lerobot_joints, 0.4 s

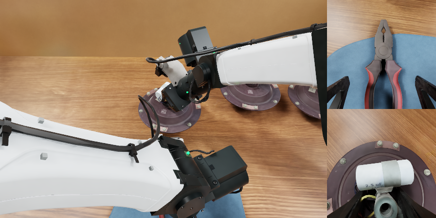R joints 25 116 78 -16 -13 -19, 442 -1 88, 42 45 -79, 75 -66 2, 38. L joints -65 102 56 -37 -29 -71, 209 -1 53, 48 10 -87, 15 -99 -3, 85. Camera 1 -1 531, 67 3 -74, 3 -100 -1
{"right_j1.pos": 24.9, "right_j2.pos": 115.8, "right_j3.pos": 78.1, "right_j4.pos": -16.2, "right_j5.pos": -13.2, "right_j6.pos": -19.4, "right_grip.pos": 41, "left_j1.pos": -64.6, "left_j2.pos": 101.8, "left_j3.pos": 56.0, "left_j4.pos": -37.0, "left_j5.pos": -28.8, "left_j6.pos": -71.0, "left_grip.pos": 92}

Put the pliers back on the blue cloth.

{"right_j1.pos": 24.9, "right_j2.pos": 115.8, "right_j3.pos": 78.1, "right_j4.pos": -16.2, "right_j5.pos": -13.2, "right_j6.pos": -19.4, "right_grip.pos": 34, "left_j1.pos": -71.9, "left_j2.pos": 95.9, "left_j3.pos": 42.8, "left_j4.pos": -25.9, "left_j5.pos": -39.7, "left_j6.pos": -70.1, "left_grip.pos": 39}
